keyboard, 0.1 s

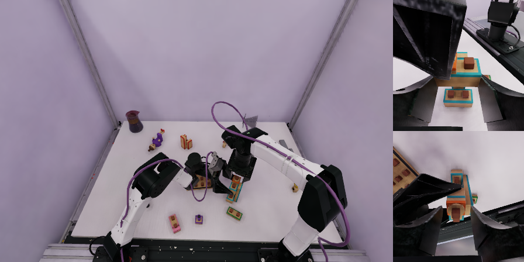R 168 677 390, 11 98 18, 89 -2 -45, 48. L 157 720 373, 89 -10 -45, -45 0 -89, 63. Camera 825, 0 71 70, 100 1 0

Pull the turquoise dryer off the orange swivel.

R> f1 x1 L> x41
